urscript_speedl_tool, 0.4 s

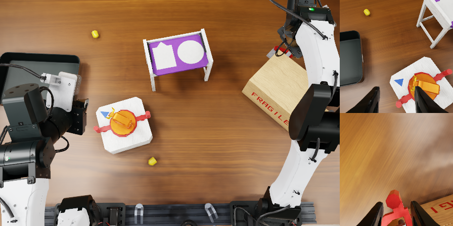R 391 772 464, 44 87 24, 46 2 -89, 29. L -221 653 237, 17 71 69, 97 0 -24, 36. Camera 903, 0 95 30, 100 0 0

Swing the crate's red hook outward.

speedl(in_tool([0.008, -0.007, 0.007, 0.03, 0.02, 0.01]), a=5) # right
rq_move(177) # right
speedl(in_tool([0.000, 0.000, 0.000, 0.00, 0.00, 0.00]), a=5) # left
rq_move(158) # left
